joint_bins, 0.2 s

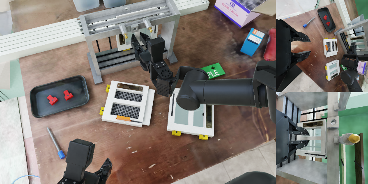R joints -62 -32 100 -73 -77 -27 -44, 695 -149 117, 98 4 -17, 4 -100 -1, 22. L joints -93 77 -114 -153 107 30 50, 293 120 134, 47 -33 -82, -57 -82 0, 43. Camera 155 50 783, 42 -15 -89, -34 -94 0

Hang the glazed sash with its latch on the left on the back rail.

128 122 129 126 128 128 134 50 128 128 128 128 128 128 128 105
